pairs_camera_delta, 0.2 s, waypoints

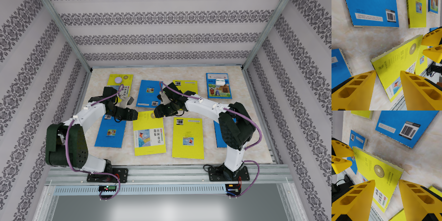R -31 23 859, -57 35 74, 76 -11 64, 48. L -177 37 853, 58 26 77, 80 -4 -60, 47. Camera 848, -1 -49 -87

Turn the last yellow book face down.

R: position x=-17 y=-20 z=-59 rotation rx=+1.7 ry=-5.2 rz=+0.0 grip=+6 | L: position x=+22 y=-17 z=-59 rotation rx=+1.6 ry=+7.2 rz=-0.2 grip=+7
